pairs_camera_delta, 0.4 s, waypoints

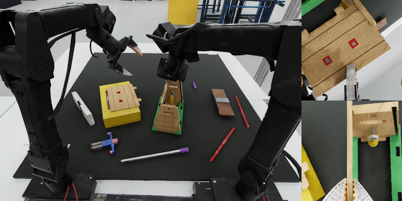R 71 -82 650, -6 30 95, 96 28 -3, 4. L -65 -147 646, 70 47 53, 39 -88 26, 90. Camera 563, 0 -76 -65

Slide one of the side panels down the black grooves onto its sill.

R: position x=-4 y=+11 z=+11 rotation rx=+0.3 ry=-0.5 rz=+0.1 grip=-2 | L: rotation rx=-0.1 ry=-0.1 rz=+0.0 grip=+1
